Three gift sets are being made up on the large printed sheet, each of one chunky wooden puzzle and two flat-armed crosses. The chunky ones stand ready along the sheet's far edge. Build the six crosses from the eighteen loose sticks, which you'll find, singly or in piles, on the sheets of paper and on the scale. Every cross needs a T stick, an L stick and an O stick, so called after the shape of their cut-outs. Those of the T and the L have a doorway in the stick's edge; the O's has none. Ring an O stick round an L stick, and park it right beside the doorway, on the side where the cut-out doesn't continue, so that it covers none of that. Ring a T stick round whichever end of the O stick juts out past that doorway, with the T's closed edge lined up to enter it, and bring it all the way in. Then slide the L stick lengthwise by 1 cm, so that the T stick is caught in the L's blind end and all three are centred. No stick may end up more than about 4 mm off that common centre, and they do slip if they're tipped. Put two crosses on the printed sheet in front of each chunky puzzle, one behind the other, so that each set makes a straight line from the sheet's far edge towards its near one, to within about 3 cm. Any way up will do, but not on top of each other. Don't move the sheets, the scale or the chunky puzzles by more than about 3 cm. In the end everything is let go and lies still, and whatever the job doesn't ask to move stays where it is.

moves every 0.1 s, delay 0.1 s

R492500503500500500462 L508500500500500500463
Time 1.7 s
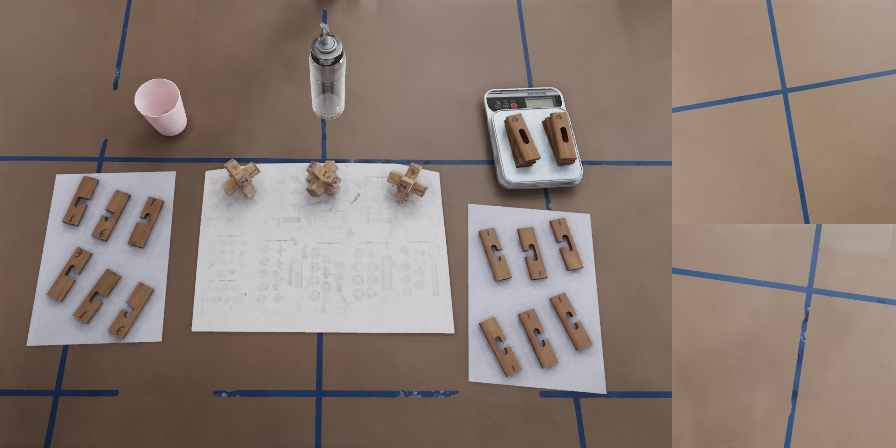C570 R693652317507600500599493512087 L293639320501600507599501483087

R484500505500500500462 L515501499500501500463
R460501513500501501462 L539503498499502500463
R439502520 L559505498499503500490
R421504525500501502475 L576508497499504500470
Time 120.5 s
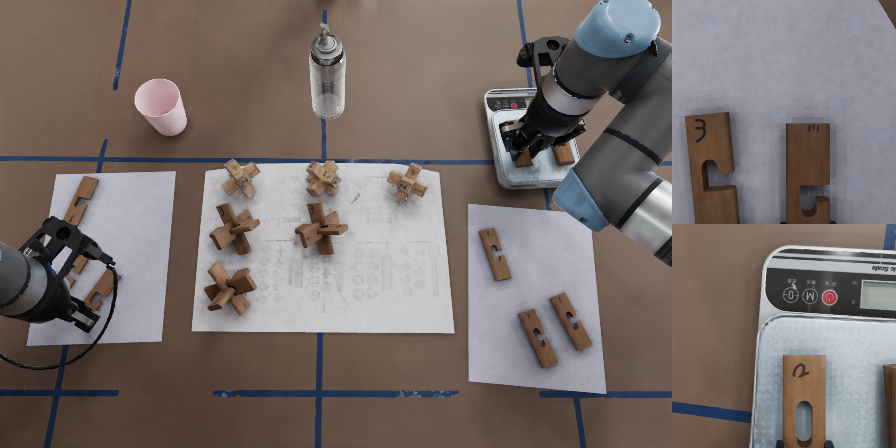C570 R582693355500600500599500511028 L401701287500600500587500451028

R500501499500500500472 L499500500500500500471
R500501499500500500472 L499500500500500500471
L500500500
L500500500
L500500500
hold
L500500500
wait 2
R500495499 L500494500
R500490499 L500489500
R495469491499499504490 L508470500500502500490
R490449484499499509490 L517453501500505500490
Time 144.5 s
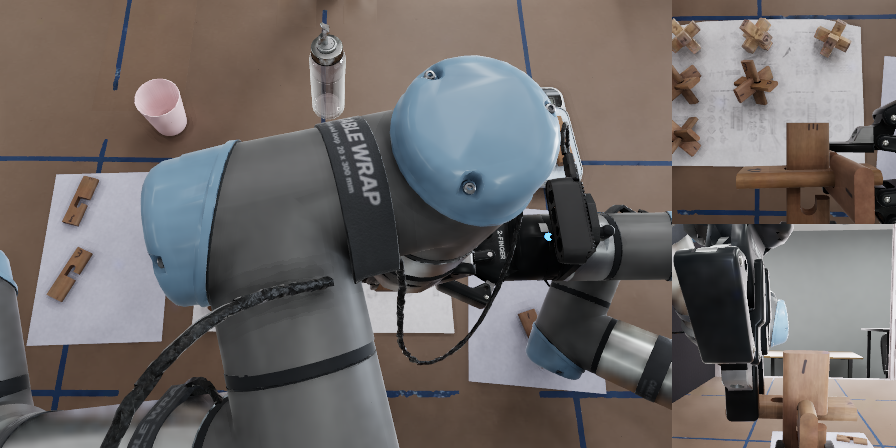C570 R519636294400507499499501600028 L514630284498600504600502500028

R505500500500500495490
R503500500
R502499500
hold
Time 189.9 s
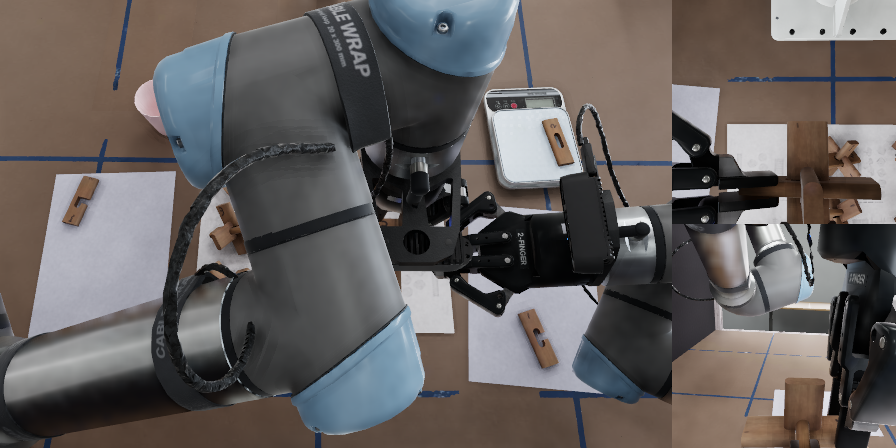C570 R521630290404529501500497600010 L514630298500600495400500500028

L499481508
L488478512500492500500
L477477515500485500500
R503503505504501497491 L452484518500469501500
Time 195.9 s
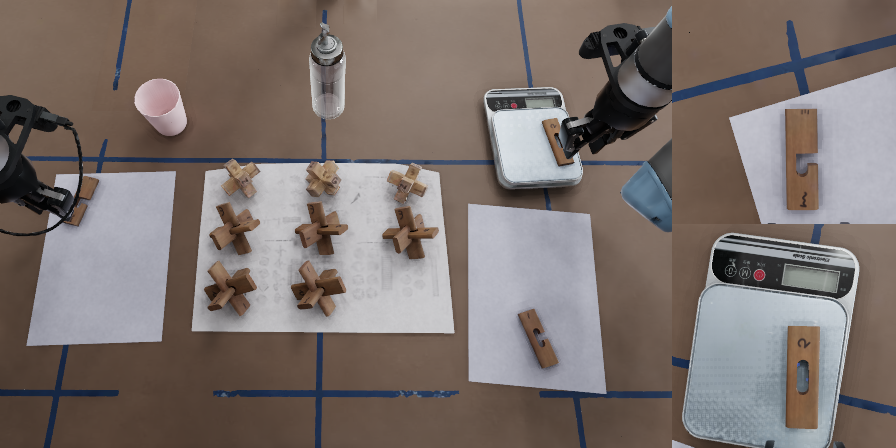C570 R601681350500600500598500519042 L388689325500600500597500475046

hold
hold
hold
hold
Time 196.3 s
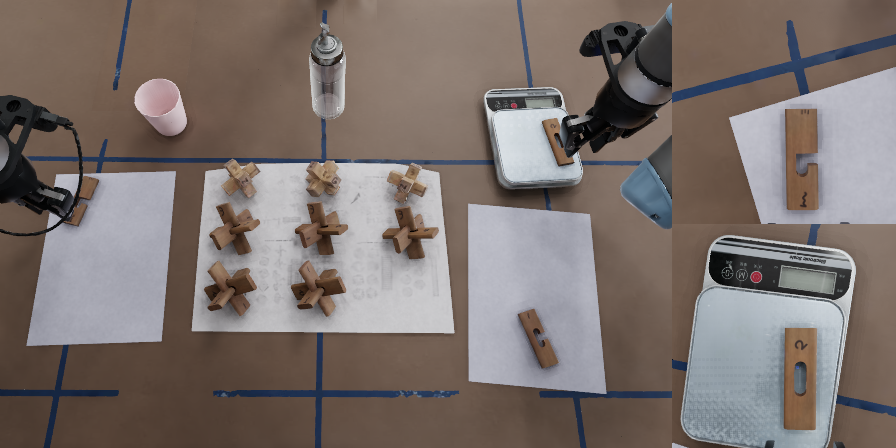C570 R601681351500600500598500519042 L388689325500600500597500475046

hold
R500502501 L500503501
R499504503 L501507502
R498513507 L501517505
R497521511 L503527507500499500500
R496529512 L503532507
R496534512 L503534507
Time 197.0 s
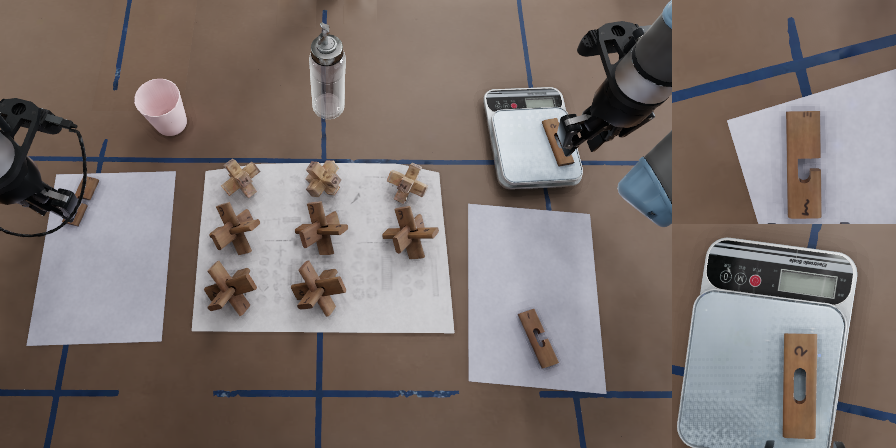C570 R601683353500600500598500519042 L388692326500600500597500475046

R496532509 L502529505
R497528506 L501523503
R498521503 L501515502
R499515501 L501509501
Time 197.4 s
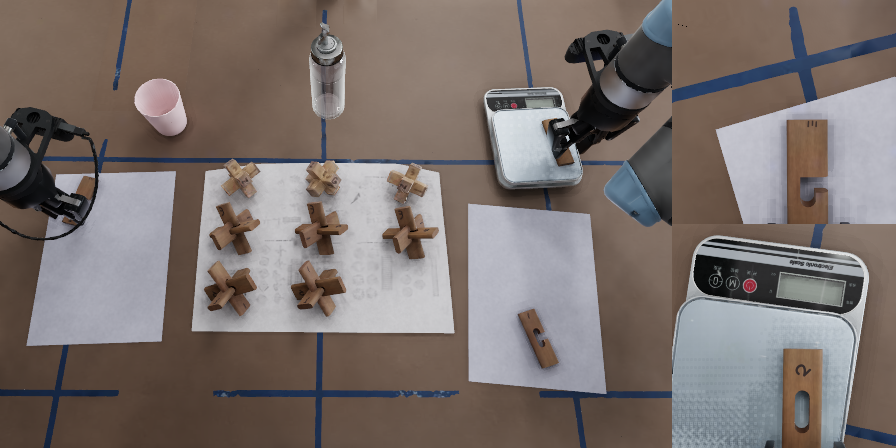C570 R600690355500600500598500519042 L388700327500600500597500475046

R499510500 L501505501
R499506500 L501502501
R499504500500501500460 L501501501500500500460
R499503499500501500460 L501500501500500500460
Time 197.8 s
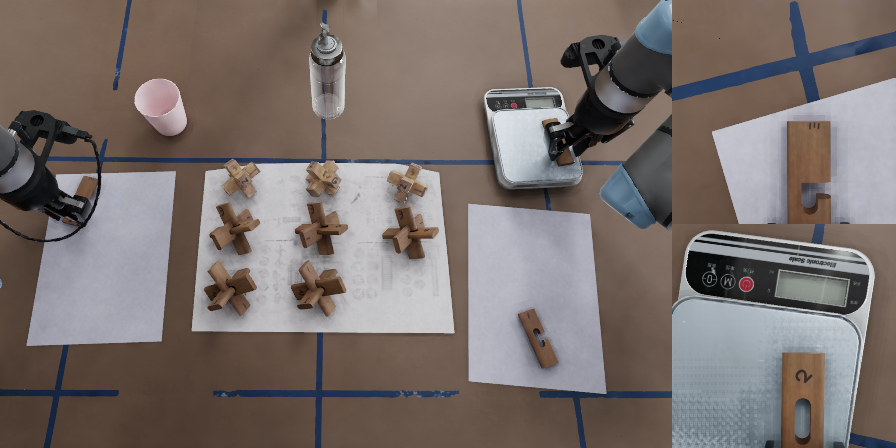C570 R600693355500600500598500519042 L388701327500600500597500476046

R499502499500501500460 L501500500500500500460
hold
R500500500500500500471 L500500500500500500462
R500500499500500500472 L500500500500500500472
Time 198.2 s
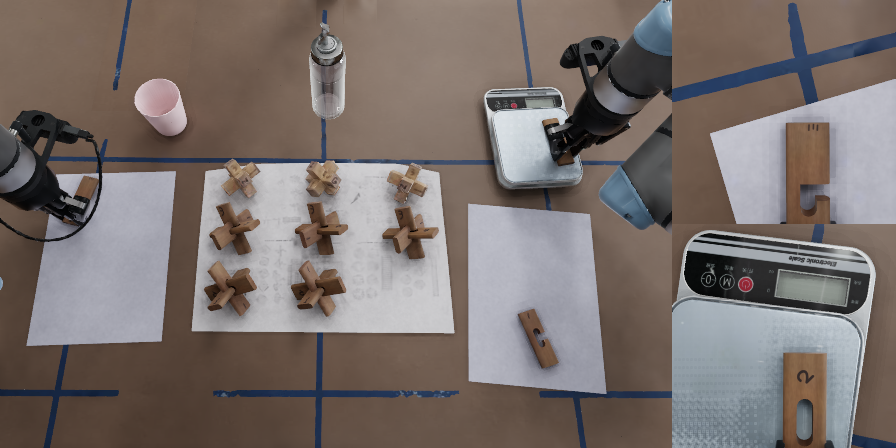C570 R600693355500600500598500518028 L389701327500600500597500476028

R500500499500500500472 L500500500500500500472
R500495499500500500472 L500494500500500500472
R500489499 L500489500
R494470492500500504490 L509471497500503500490
R488451486499500507490 L517455495500505500490
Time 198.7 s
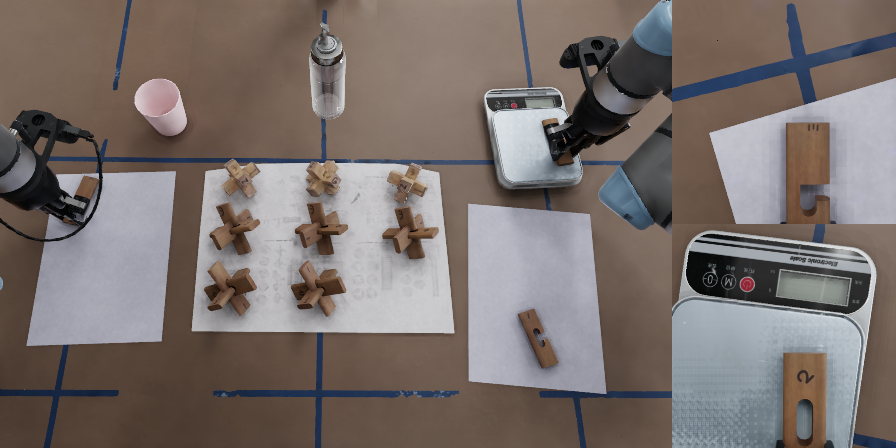C570 R600693355500600500598500518028 L389700327500600500597500475028

R474428470498500517490 L538436488500513500490
R460410455496500525490 L558422482500519500490
R448401441495501532490 L576414477500525500490
R439396432494501537490 L588410473500529500490
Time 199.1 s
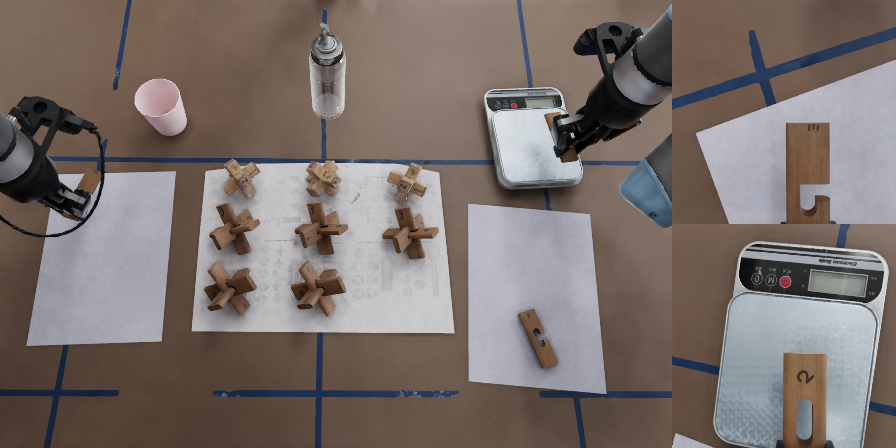C570 R594678349488599498598512518028 L397687325500600500594500467028

R435399426493501539490 L595412470500531500490
R433403423493500541490 L598415469500532500490
R433412421493500541490 L599420468500533500490
R433420420493500541490 L600425468500533500490
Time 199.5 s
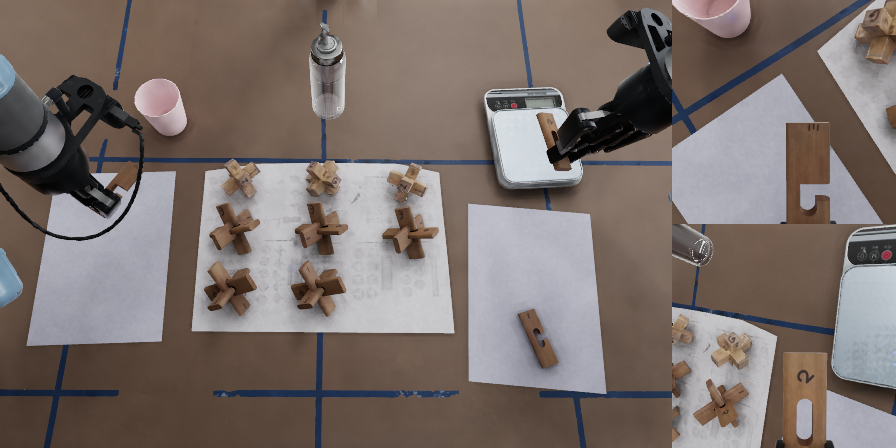C570 R580657335461592495591539515028 L416669320499600500585500447028

R434430419492500541490 L600431468500533500490
R434439417492499541490 L600436468500533499490
R435450417491499542490 L600442468500533499490
R435457416491499543490 L601447469500533499490
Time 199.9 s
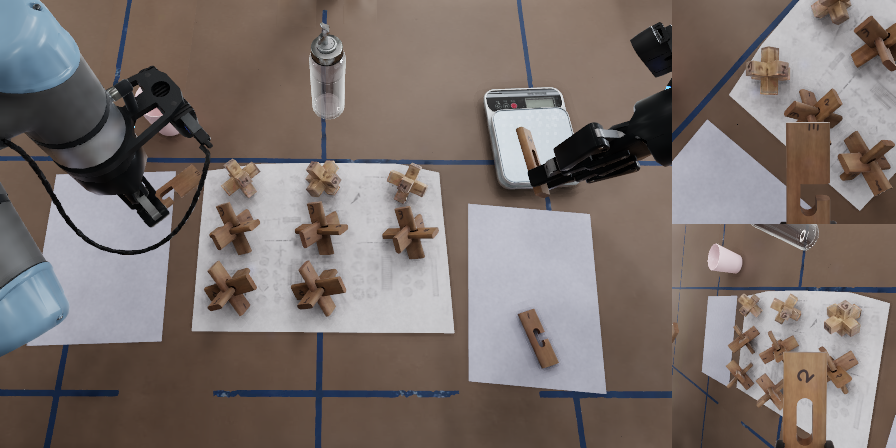C570 R560637315429570490569571512028 L444650311499600500565500424028

R434467421492499541490 L601453469500533500490
R435475426492500538490 L601458469500533500490
R440485441494500530490 L601465469500533500490
R444494456495500522490 L601470469500533500490
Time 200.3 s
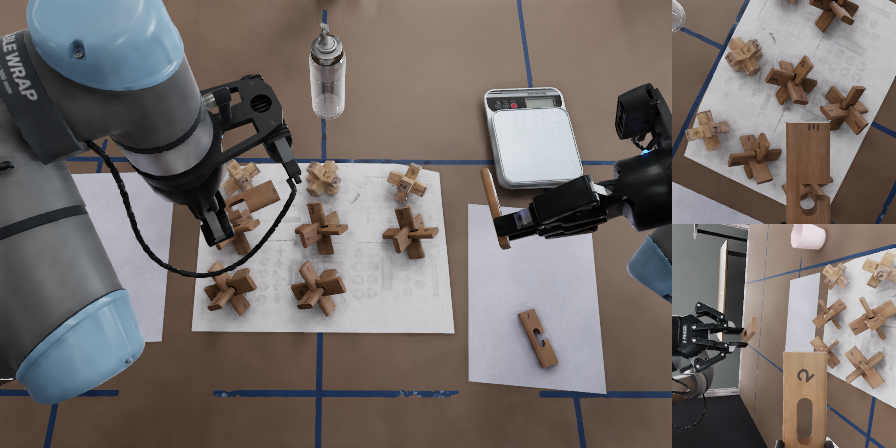C570 R544629296410542487542591507028 L468638304500600500542500409028

R456499471497500513490 L600477469500532500490
R466502483498500507490 L598481469500532500490
R478502491499500504490 L583487474500527500490
R487501495 L568491479500522500490
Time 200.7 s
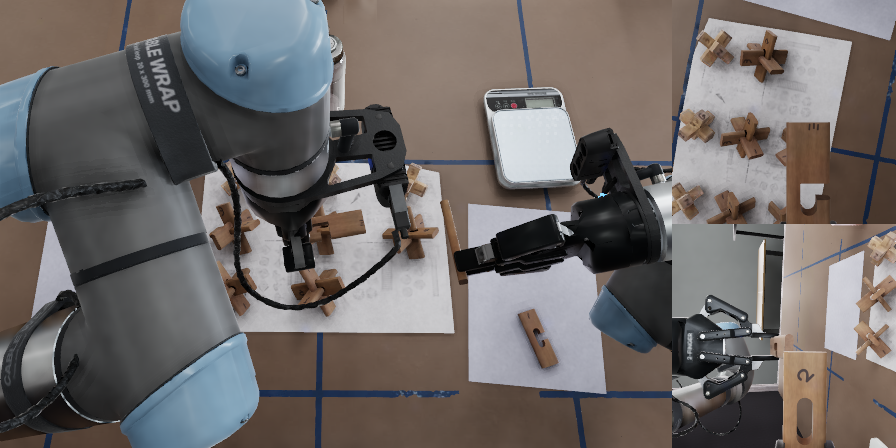C570 R532628287405529485528596504028 L492632296500600500516500401028

R494501498 L546494486500515500490
R497500499 L528496491500509500490
L515498495500505500490
L508499498
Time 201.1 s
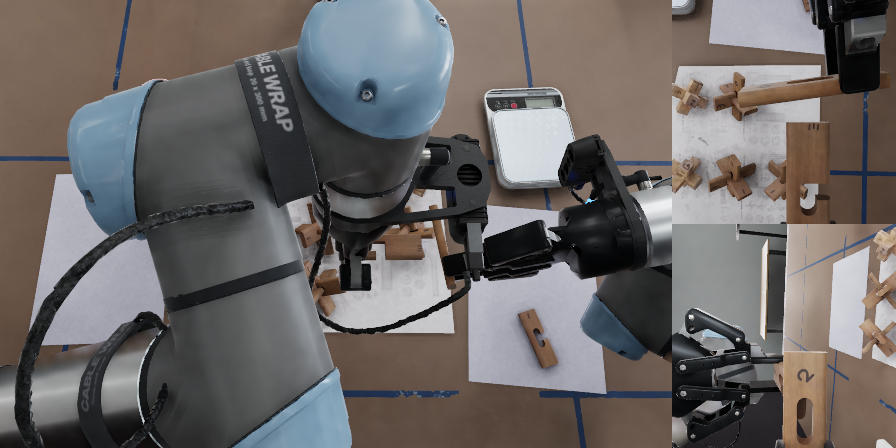C570 R530629286405527485527596503028 L505630292500600500501500400028

L504499499
hold
hold
hold
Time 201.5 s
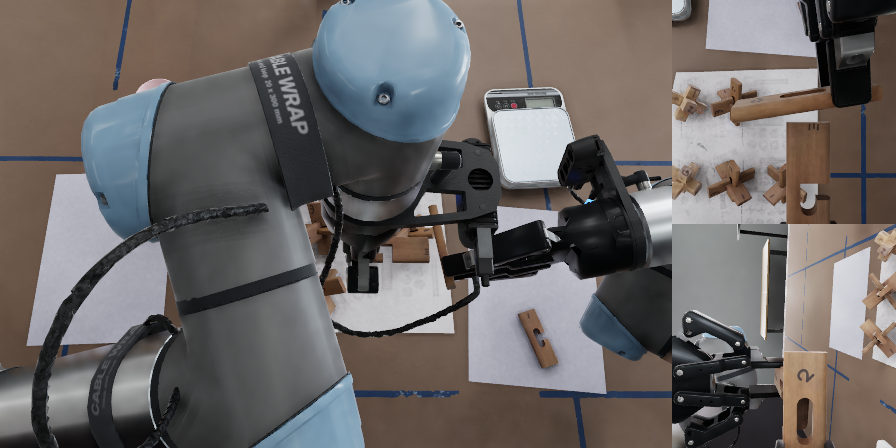C570 R530629286405527485527596503028 L506630292500600500500500400028

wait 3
R499499500
hold
R497499500
R496499500499500500490
R495499499
R494500499
R495501498
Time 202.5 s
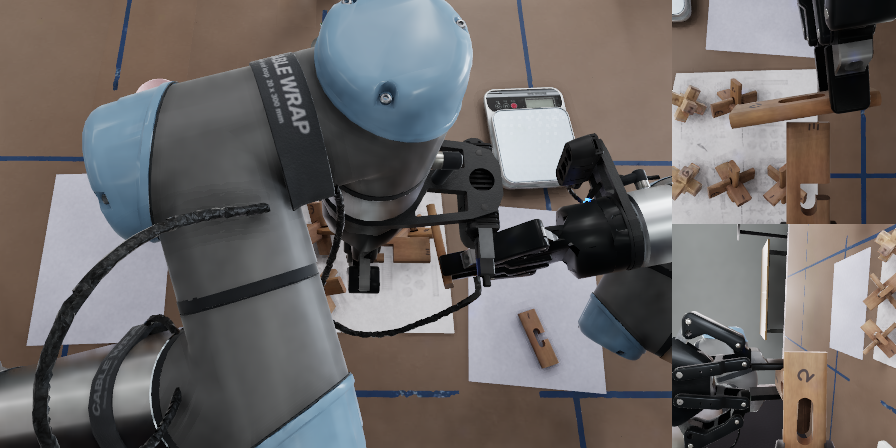C570 R529628286405527485527596503028 L506630292500600500499500400028

R496502497
R497502497
R498502496
R498502497499501501490
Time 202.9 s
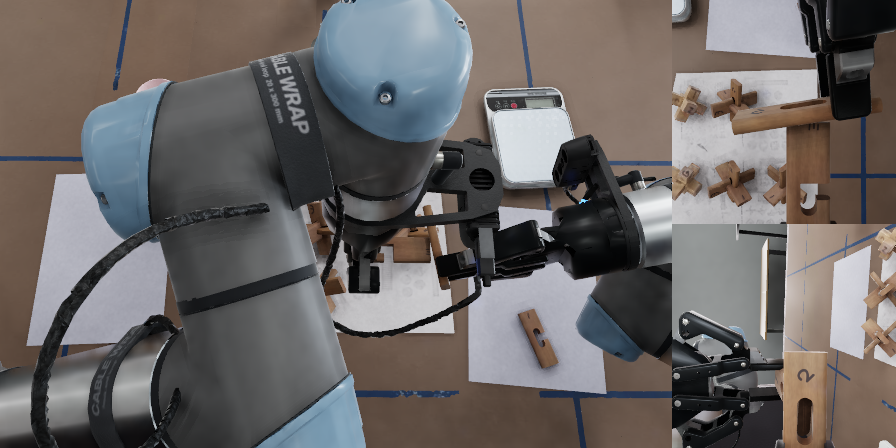C570 R528629286405527485527596503028 L506630292500600500499500400028

R499503497499501502490
R498503497499503505490
R498503498498504507490
R498503499498505508490
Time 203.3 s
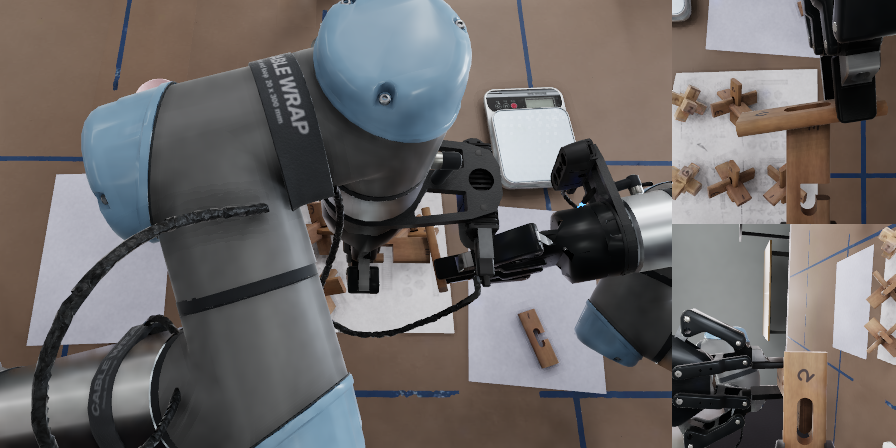C570 R528629285404525486525597502028 L506630292500600500499500400028

R497503499498505509490
R497503499499505509490
R496503499499505509490
R497503499499505508490
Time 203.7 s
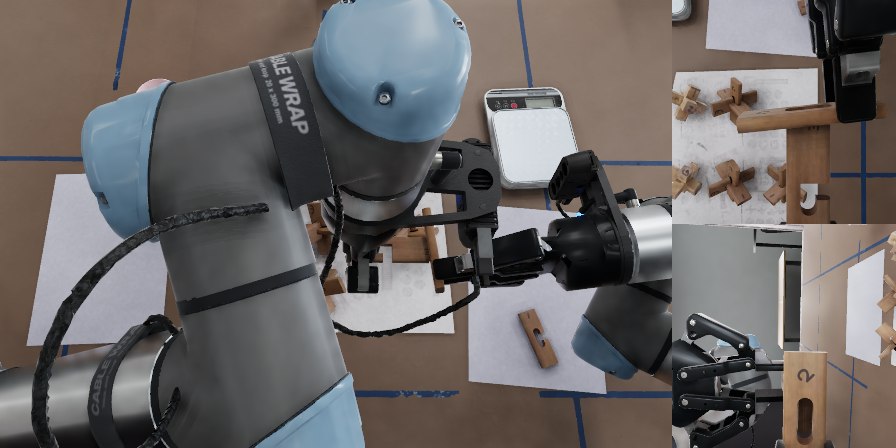C570 R527629285402518490518598500028 L506630292500600500500500400028

R497502499499504507490
R498502499499503505490
R499502499499502503490
R500502499
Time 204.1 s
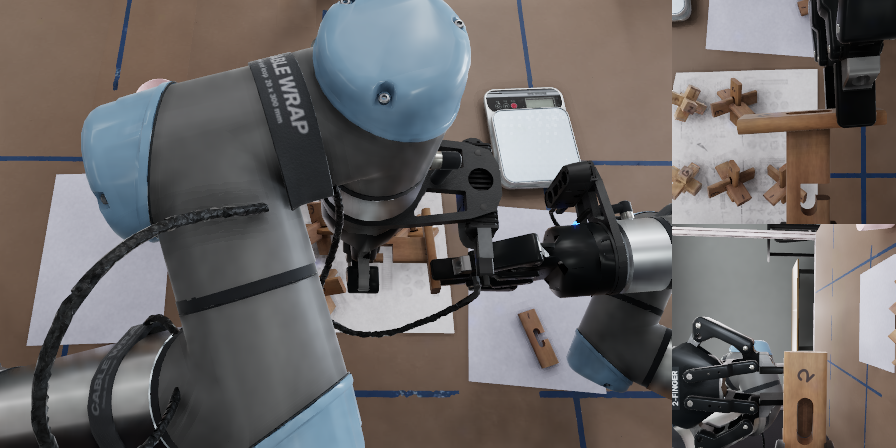C570 R526629285401512493512599499028 L506630292500600500500500400028

R500502499
R500502499
R500502499
R500502499
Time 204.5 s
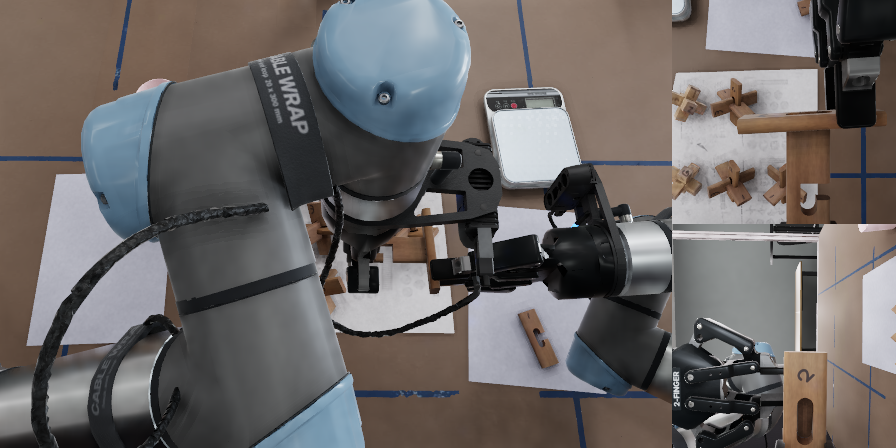C570 R526629285401511494511599499028 L506630292500600500499500400028

hold
hold
hold
hold
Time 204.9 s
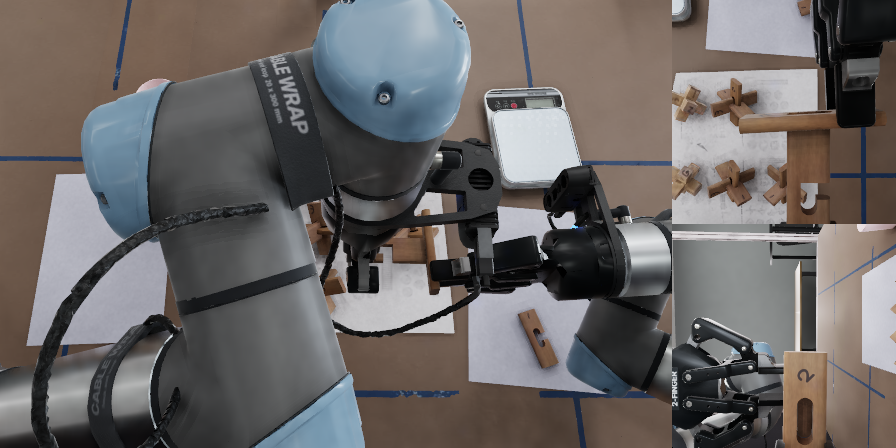C570 R526630285401511494511599498028 L506630292500600500499500400028

hold
R500500500500501502490
R499500500500502504490
R498499500500504509490
R496499501500506512490
R492499501501506513490
R488498501501505512490
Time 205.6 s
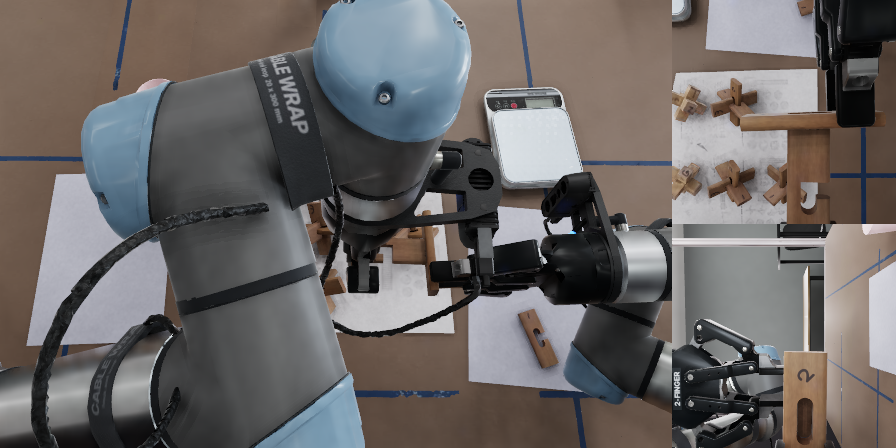C570 R526630285400505497505600498028 L506630292500600500499500400028

R484498501501504509490
R480498501500502506490
R478498501500501503490
R477498501
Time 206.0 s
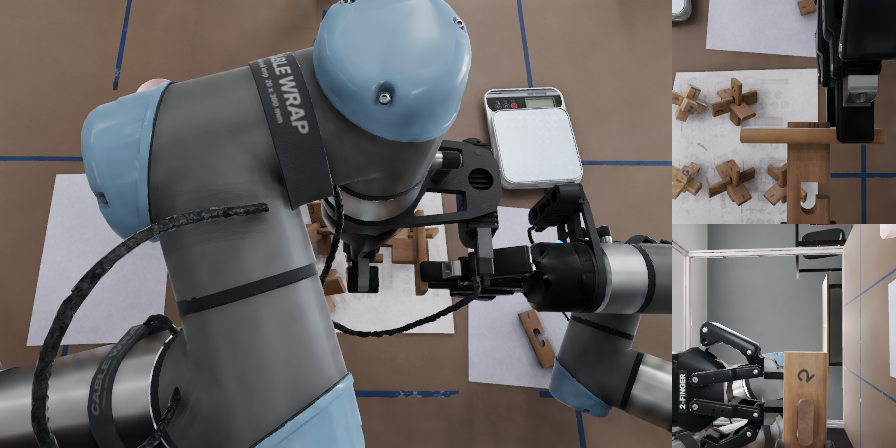C570 R523630285400498500498600498028 L506630292500600500500500400028

R480498501
R484498501
R489498501
R493498500
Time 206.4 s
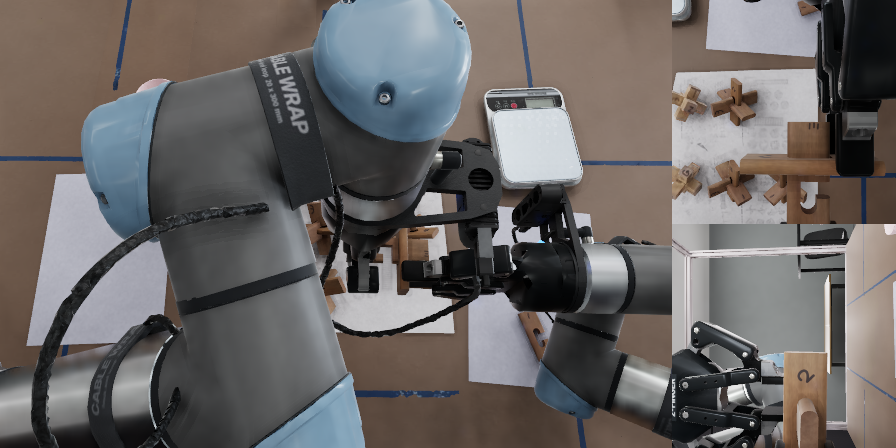C570 R518630285400497500497600498028 L506630292500600500500500400028

R496498500
R498498500
R498498500
R499498500
R499498500
R499498500
R499498500
R499498500
R499498500
R499498501
R499498501
R499498501500501501517
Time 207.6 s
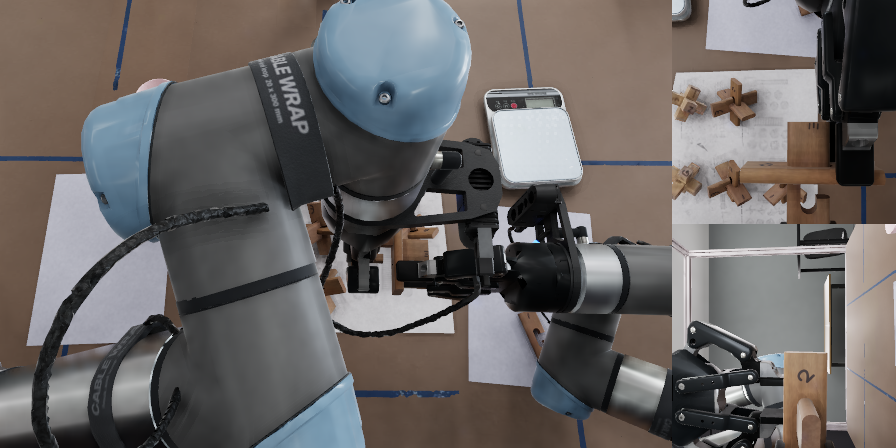C570 R517630285400497500497600498028 L506630292500600500500500400028

R500498501500501501517
R501499500500501501517
R503499500500500500517
R514500500500500500516
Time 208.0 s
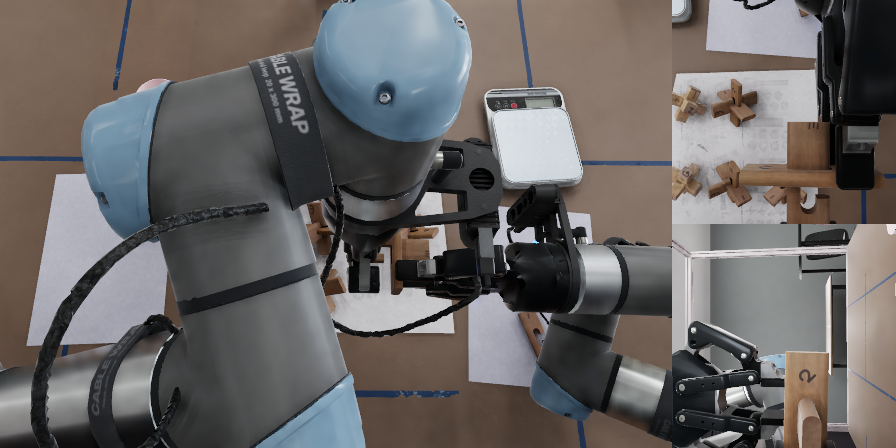C570 R517629285400496501496600498037 L507630292500600500499500400028

R525502500
R540503499501500496500
R551504498502500492500
R562510492505499478500
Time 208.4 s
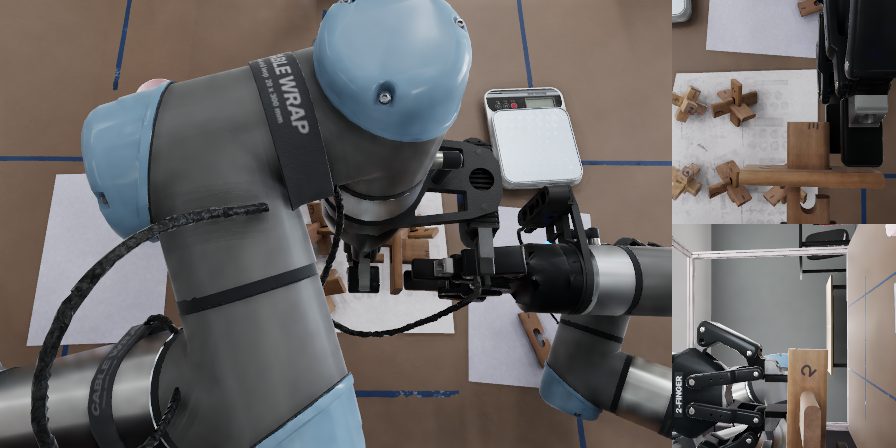C570 R521629285400497501497600498045 L506630292500600500499500400028

R569515487507499465500 L499501500500499500490
R575527482509498452500 L500501498500491500490
R580536478511497443500 L500501495501483500490
R581548476511495439500 L501500492501472500490
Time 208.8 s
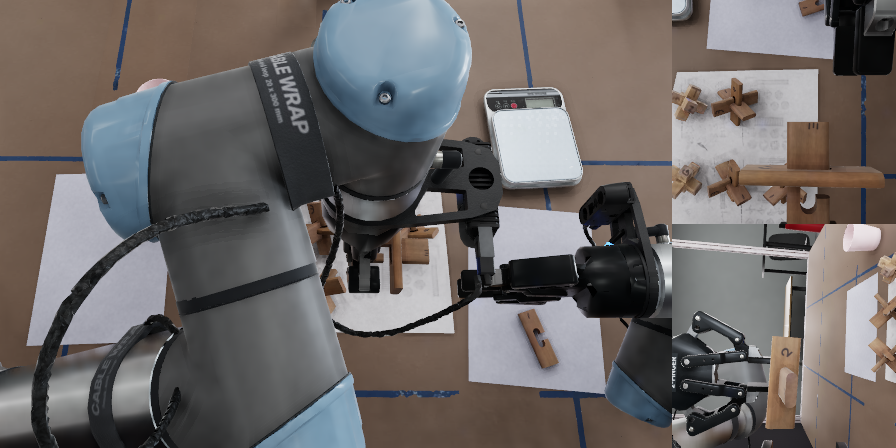C570 R536633283402522501522597504045 L506630292500600500502500400028

R581557475510493437500 L502500489501463500490
R583572474509491436500 L503501487501455500490
R586585473507490435500 L505501486501450499490
R588602471506488433500 L507500486502447499490
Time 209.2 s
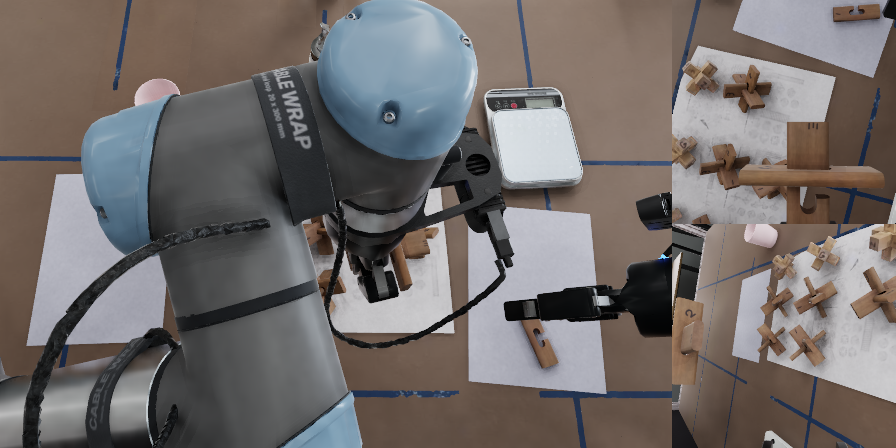C570 R554647277426567502567573514045 L507630290499600501530501405028

R590614471505487432500 L509500486502445499490
R582610473503488439500 L510499487502446499490
R573602476502488446500 L512499489501447499490
R554575482501491461500 L513499490501446499490
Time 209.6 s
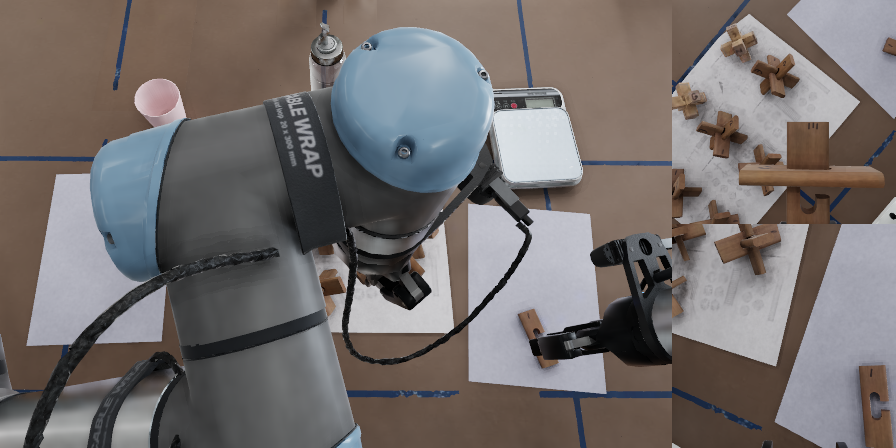C570 R574673271471596501593528524045 L508631287499600502568502427028

R537551488500494474500 L514499491501445499490
R523531493500496484500 L514500493501447499490
R514517496500498492500 L514500494501449499490
R508509498500499496500 L513500496500457499490
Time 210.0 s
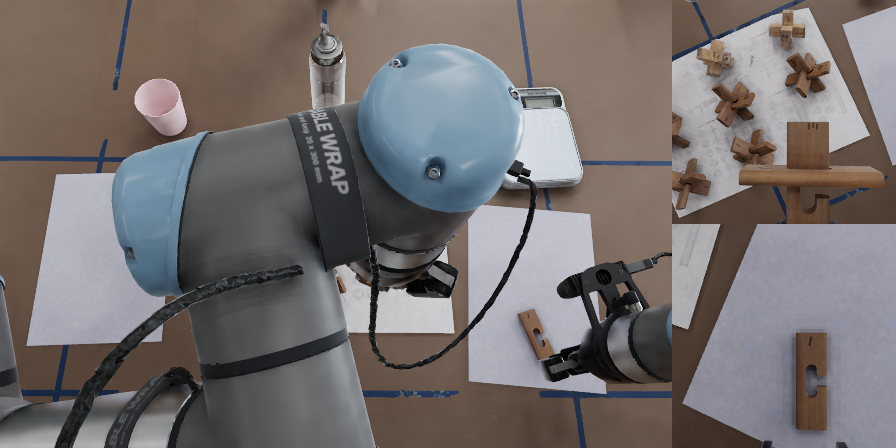C570 R583687268496600500595504530045 L511630285499600503591502459028

R505505499 L511499497500464499490
R503503499 L508499498500476499490
R503503500 L506499498500485500490
R503502500 L504499499500492500490
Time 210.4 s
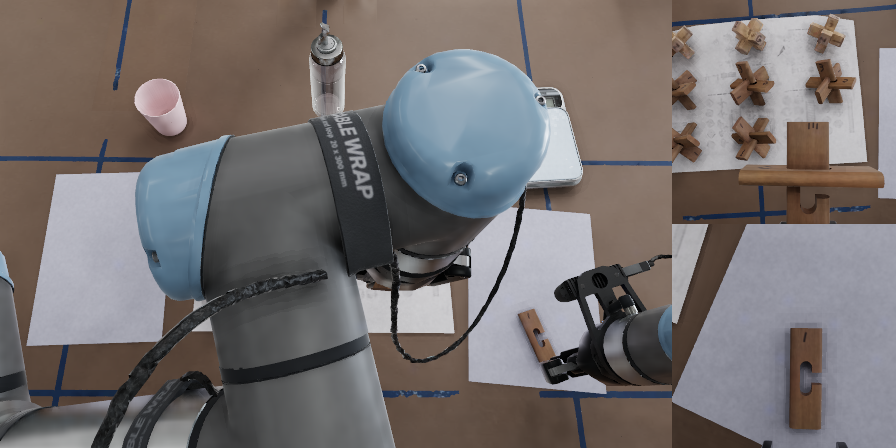C570 R585689267499600500595501531045 L514631284499600503600502495028

R502501500 L503499499500496500490
hold
hold
hold
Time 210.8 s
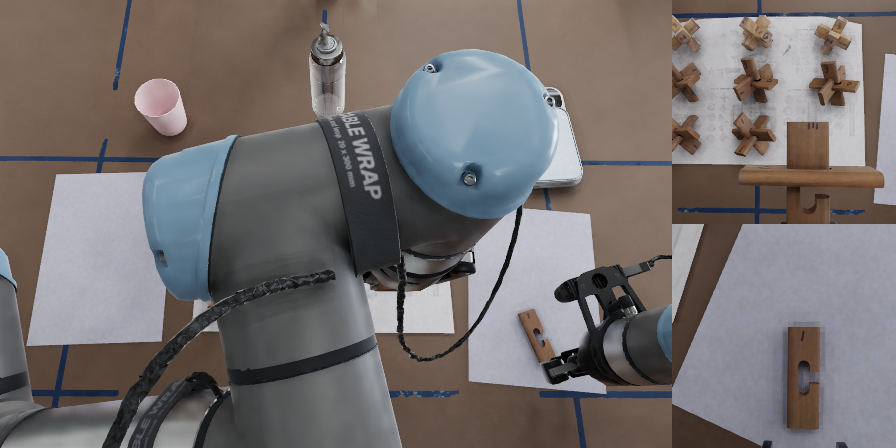C570 R585689267500600500595500531045 L514630284498600503600502501028

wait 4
R499504503
R498508506
R496521511
R494533515
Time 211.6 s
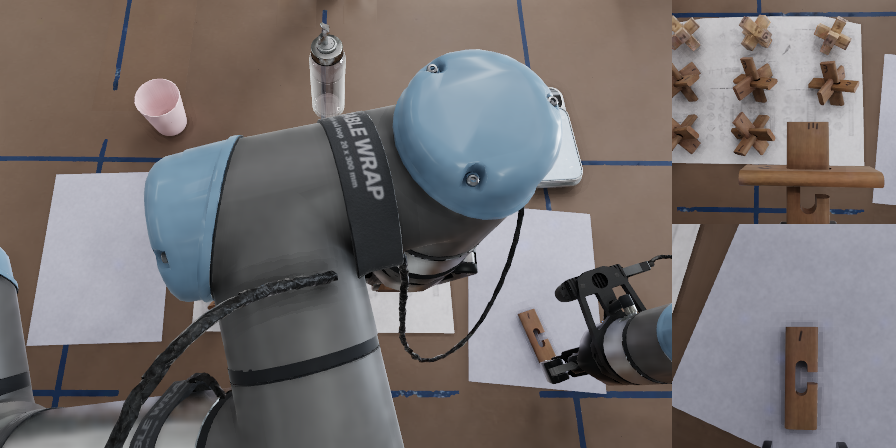C570 R586690268500600500595500530045 L515630284498600503600502501028

R495535514
R495535512
R497527508
R497520505
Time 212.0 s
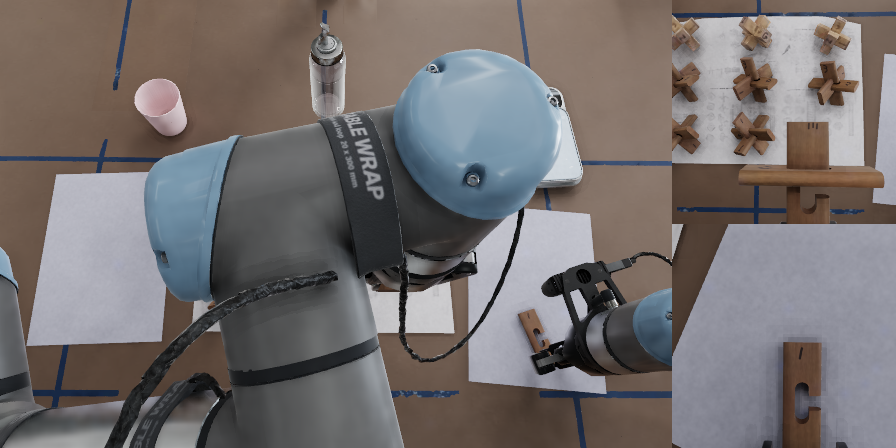C570 R585697271500600500595500530045 L515630284498600503600502501028

R498512502
R498507501
R499504500500500500460
R499502500500500500460
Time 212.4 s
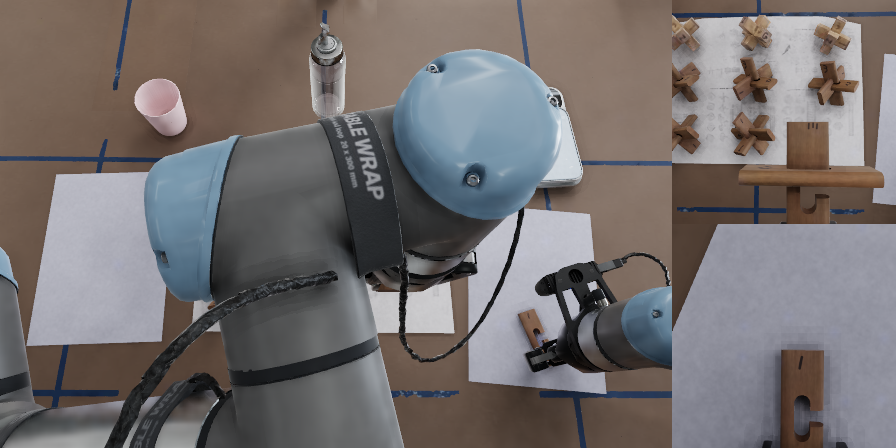C570 R584701272500600500595500530045 L515630284498600503600502501028

R499501500500500500460
hold
R499500500500500500468
R499500500500500500472
